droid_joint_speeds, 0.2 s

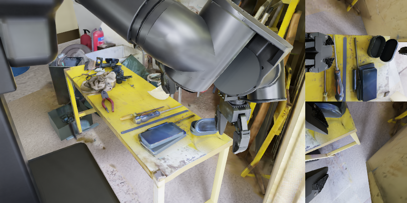R joints -44 -51 57 -74 -134 46 -63, 417 -327 47, 1 0 -100, -37 -93 0, 81. L joints -68 27 -90 -81 29 37 -46, 452 8 83, -8 -43 -90, -100 5 6, 0. Camera -86 -667 535, 47 72 -51, 84 -55 0

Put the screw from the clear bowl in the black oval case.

[0.00, 0.00, 0.00, 0.00, 0.00, 0.00, 0.00, 0.00, -0.09, -0.18, -0.17, -0.01, -0.10, 0.28, 0.03, 1.00]
